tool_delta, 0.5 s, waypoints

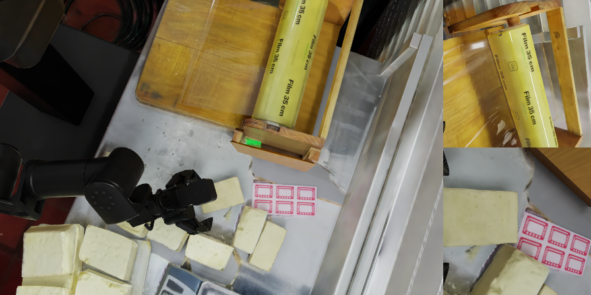R -34 1169 86, 47 87 13, 28 0 -96, 89. L -8 979 627, 62 59 -51, -62 -1 -78, 95. Camera 1235, 0 98 18, 100 0 0

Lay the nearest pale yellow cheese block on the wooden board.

R501498529501500500499
